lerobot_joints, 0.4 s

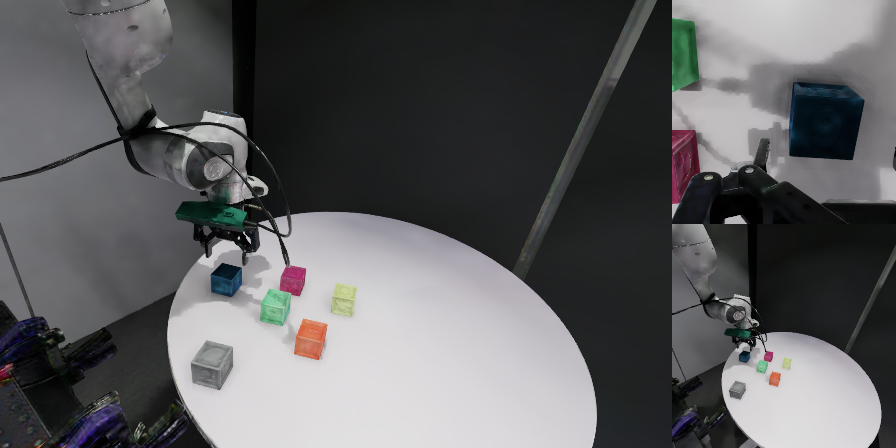R joints 4 32 4 -123 -4 155 -15, 556 84 83, 0 0 -100, -46 89 0, 88. Camera 120 -480 573, 75 47 -46, 59 -80 13
{"j1.pos": 4.3, "j2.pos": 32.0, "j3.pos": 3.8, "j4.pos": -123.0, "j5.pos": -4.5, "j6.pos": 155.2, "j7.pos": -15.5, "grip.pos": 100}

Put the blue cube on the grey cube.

{"j1.pos": 5.3, "j2.pos": 37.0, "j3.pos": 2.7, "j4.pos": -121.5, "j5.pos": -4.8, "j6.pos": 158.6, "j7.pos": -11.2, "grip.pos": 100}
